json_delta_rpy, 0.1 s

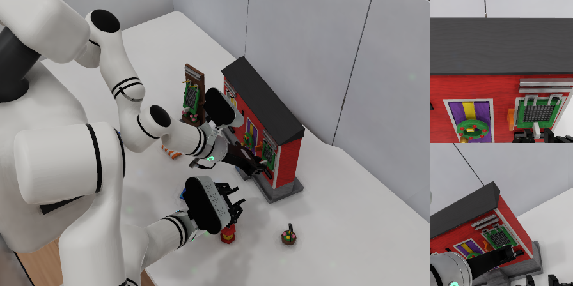R 303 -160 161, 86 21 -46, -5 -87 -50, 22. L 420 -99 126, 71 -15 -69, -20 -98 0, 20. Camera -104 -627 989, 41 54 -73, 80 -60 0

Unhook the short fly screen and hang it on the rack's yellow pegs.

{"left": {"position": {"x": 0.5, "y": 0.0, "z": -0.8}, "rotation": {"roll": 0.2, "pitch": -0.1, "yaw": 0.4}, "grip": 0.23}}
